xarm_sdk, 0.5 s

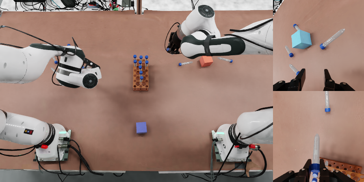R 488 -173 204, 14 22 -97, -98 -14 -17, 20. L 376 387 114, 49 44 -75, -28 -74 -61, 41. Camera -91 18 1045, 35 1 -94, 0 -100 -1
right.set_servo_cartesian([488.0, -172.8, 203.9, -170.0, 11.3, -79.8])
right.set_gripper_position(194)
left.set_servo_cartesian([375.6, 386.8, 114.2, -141.0, -14.0, -31.6])
left.set_gripper_position(395)

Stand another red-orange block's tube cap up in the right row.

right.set_servo_cartesian([450.9, -113.1, 224.6, -170.1, 22.2, -82.7])
right.set_gripper_position(3)
left.set_servo_cartesian([388.2, 475.6, 104.4, -150.4, -28.5, -6.9])
left.set_gripper_position(396)
